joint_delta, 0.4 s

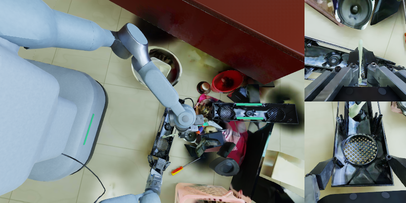R joints -42 72 -4 52 -12 7 -59, 432 -39 51, 5 70 -71, 100 -8 -1, 86. L joints 26 -64 29 -71 -119 32 -54, 517 86 116, 18 -22 -96, 28 -92 27, 6. Camera 357 65 1002, -5 19 -98, 97 23 0

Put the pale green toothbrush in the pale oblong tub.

R500500500500500500500484 L650648538267746250740494
